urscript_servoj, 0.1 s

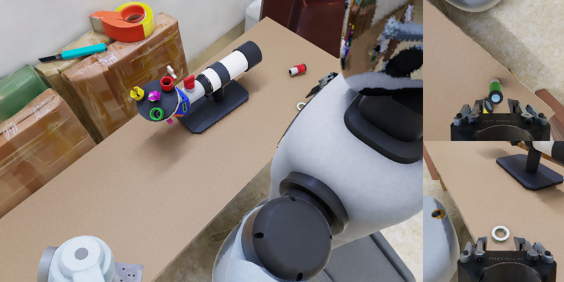R joints -133 21 58 92 39 25 -46, 233 -392 488, 38 67 -64, 87 -50 0, 49. L joints 135 -25 -91 -129 33 -28 72, 237 456 581, 14 11 -98, -66 75 -1, 43. Camera -15 357 1415, 36 -37 -86, -72 -70 0
servoj([-2.3193, 0.3620, 1.0153, 1.5974, 0.6775, 0.4409, -0.8023]) # right
rq_move(134) # right
servoj([2.3566, -0.4381, -1.5859, -2.2516, 0.5794, -0.4914, 1.2501]) # left
rq_move(148) # left

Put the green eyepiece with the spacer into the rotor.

servoj([-2.2927, 0.3407, 0.9674, 1.5952, 0.6795, 0.4441, -0.7711]) # right
rq_move(132) # right
servoj([2.4059, -0.4167, -1.6001, -2.2498, 0.5981, -0.4743, 1.2183]) # left
rq_move(147) # left
